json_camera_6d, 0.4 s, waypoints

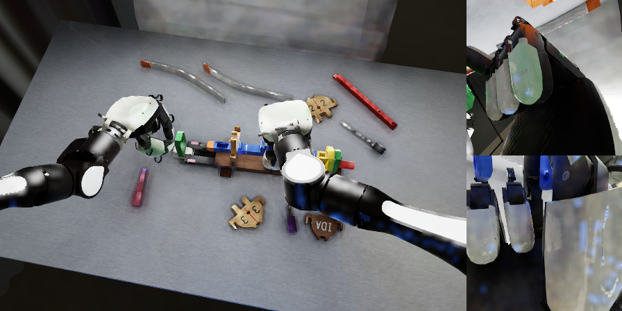R 79 -7 756, -43 30 85, -14 91 -39, 15, tips 39 93 67, 42 55 74, 24 77 -1, 40 74 -13, 55 71 -26. L -134 -32 798, 73 29 62, 5 -92 38, 0, tips 22 -82 78, 23 -60 82, 15 -74 14, 32 -73 3, 49 -72 -7. Camera 750, 0 -40 -92
{"right": {"position": [0.079, -0.007, 0.756], "rotation": [0.893, 0.286, 0.347, -0.138, 0.909, -0.394], "gripper": 0.015, "thumb": [0.039, 0.093, 0.067], "index": [0.042, 0.055, 0.074], "middle": [0.024, 0.077, -0.001], "ring": [0.040, 0.074, -0.013], "little": [0.055, 0.071, -0.026]}, "left": {"position": [-0.134, -0.032, 0.798], "rotation": [-0.684, 0.246, 0.687, 0.048, -0.924, 0.378], "gripper": 0.000, "thumb": [0.022, -0.082, 0.078], "index": [0.023, -0.060, 0.082], "middle": [0.015, -0.074, 0.014], "ring": [0.032, -0.073, 0.003], "little": [0.049, -0.072, -0.007]}}

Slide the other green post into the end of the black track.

{"right": {"position": [0.081, -0.008, 0.747], "rotation": [0.862, 0.304, 0.405, -0.130, 0.906, -0.403], "gripper": 0.000, "thumb": [0.039, 0.093, 0.067], "index": [0.042, 0.055, 0.074], "middle": [0.024, 0.077, -0.001], "ring": [0.040, 0.074, -0.013], "little": [0.055, 0.071, -0.026]}, "left": {"position": [-0.121, -0.030, 0.796], "rotation": [-0.678, 0.248, 0.692, 0.049, -0.924, 0.379], "gripper": 0.000, "thumb": [0.022, -0.082, 0.078], "index": [0.023, -0.060, 0.082], "middle": [0.015, -0.074, 0.013], "ring": [0.032, -0.073, 0.003], "little": [0.049, -0.072, -0.007]}}
